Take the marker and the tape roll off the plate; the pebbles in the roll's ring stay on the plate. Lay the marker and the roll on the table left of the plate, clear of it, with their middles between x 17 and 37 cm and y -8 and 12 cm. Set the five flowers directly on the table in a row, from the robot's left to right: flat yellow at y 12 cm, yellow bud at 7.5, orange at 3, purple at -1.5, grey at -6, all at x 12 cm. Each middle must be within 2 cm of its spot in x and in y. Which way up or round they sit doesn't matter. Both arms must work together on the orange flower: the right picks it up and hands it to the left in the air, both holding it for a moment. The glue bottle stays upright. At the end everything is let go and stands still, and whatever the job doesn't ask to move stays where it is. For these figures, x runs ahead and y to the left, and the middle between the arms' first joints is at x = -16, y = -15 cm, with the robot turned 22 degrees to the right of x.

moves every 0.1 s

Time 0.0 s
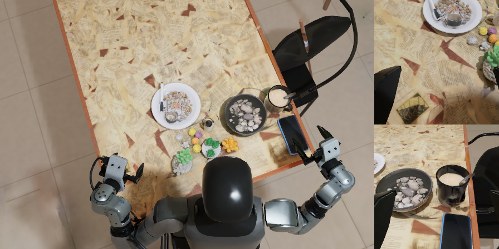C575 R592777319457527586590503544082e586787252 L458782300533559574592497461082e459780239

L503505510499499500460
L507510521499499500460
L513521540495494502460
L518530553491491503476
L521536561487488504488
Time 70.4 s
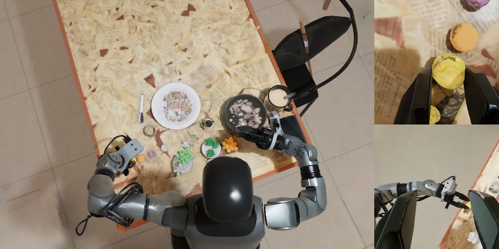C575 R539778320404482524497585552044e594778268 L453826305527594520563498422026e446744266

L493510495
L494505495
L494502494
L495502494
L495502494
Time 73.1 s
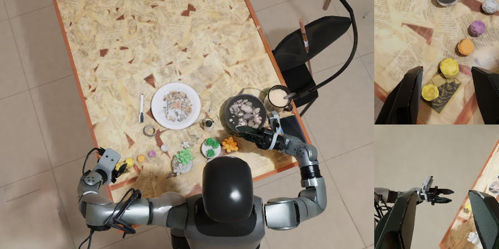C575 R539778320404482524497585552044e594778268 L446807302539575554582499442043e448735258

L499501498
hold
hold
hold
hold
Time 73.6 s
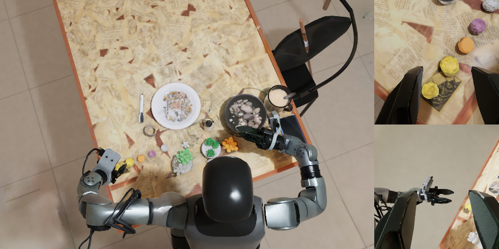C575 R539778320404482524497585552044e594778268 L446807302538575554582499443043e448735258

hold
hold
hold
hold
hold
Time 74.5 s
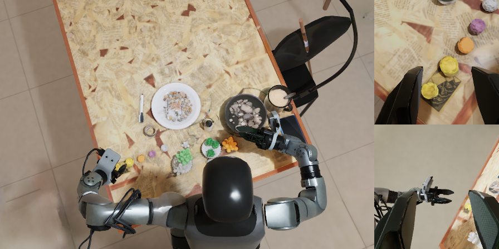C575 R539778320404482524497585552044e594778268 L446807302538575554582499443043e448735258

done
